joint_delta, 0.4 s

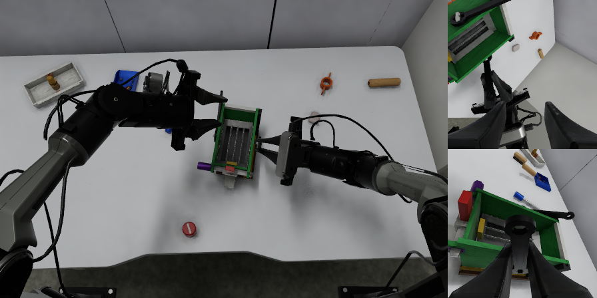R joints 11 101 -38 -68 -46 -6, 334 -78 127, 39 82 -43, 85 -14 50, 14. L joints -22 94 -73 -54 44 -43, 348 19 256, 33 -76 -56, 66 -24 71, 42. Camera 9 2 853, 40 0 -92, -1 -100 -1

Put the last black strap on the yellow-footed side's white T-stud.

R513501494510507499486 L500500500500500500499
